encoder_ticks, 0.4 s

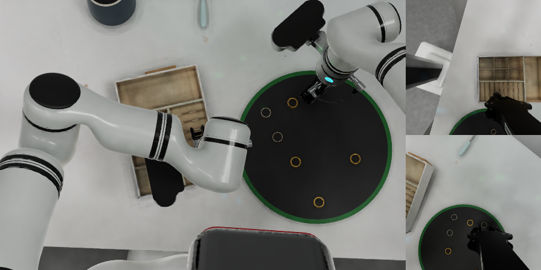R joints 69 111 44 21 76 -62 -201, 390 -131 15, 0 0 -100, 71 -70 0, 24. L joints -67 -111 -27 -87 -50 82 -23, 248 70 46, 14 4 -99, 94 32 14, 1. Camera 76 50 1067, 20 2 -98, 10 -99 0
2833,3309,2554,2288,2916,1338,-244,24,1290,789,1735,1055,1483,2983,1781,1

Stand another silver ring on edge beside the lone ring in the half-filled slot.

2834,3308,2550,2288,2920,1339,-244,24,1277,793,1754,1062,1470,2962,1771,0
